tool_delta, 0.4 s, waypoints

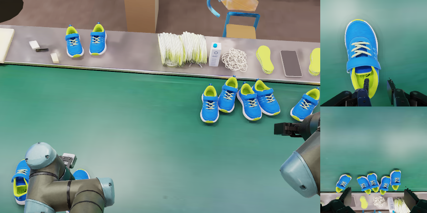R 360 781 450, 2 89 46, -100 -2 7, 88. L -283 1124 391, 12 99 -2, 97 -12 -19, 33. Camera 1213, 0 83 56, 100 0 0

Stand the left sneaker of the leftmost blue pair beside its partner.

L502504470500500501499
